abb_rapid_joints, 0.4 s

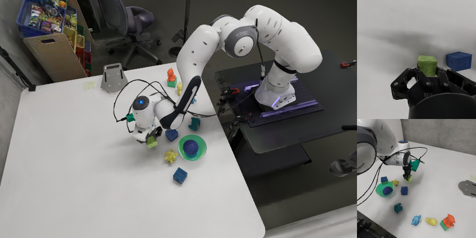R joints -10 60 16 -84 -23 141 -82, 692 49 65, -1 0 -100, -99 -16 1, 48. Camera 679 550 1040, -15 -52 -84, -96 27 0
MoveAbsJ [-9.7,60.5,15.9,-84.2,-22.8,140.9,-82.0], vmax, fine, tool0;
g_MoveTo 48.5;

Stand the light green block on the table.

MoveAbsJ [-8.3,65.1,15.2,-79.0,-22.8,140.6,-81.5], vmax, fine, tool0;
g_MoveTo 8.7;
